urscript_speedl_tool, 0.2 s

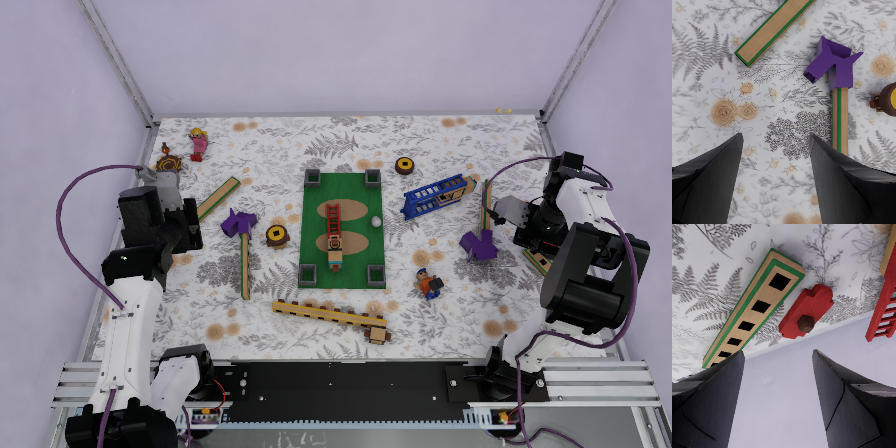R 473 866 451, 13 99 8, 41 -12 91, 53. L -326 772 440, -8 64 76, 99 1 10, 53. Camera 944, -1 86 51, 100 1 0

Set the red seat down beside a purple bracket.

speedl(in_tool([-0.071, 0.053, 0.017, 0.08, 0.04, 0.39]), a=5) # right
rq_move(103) # right
speedl(in_tool([0.000, 0.000, 0.000, 0.00, 0.00, 0.00]), a=5) # left
rq_move(105) # left
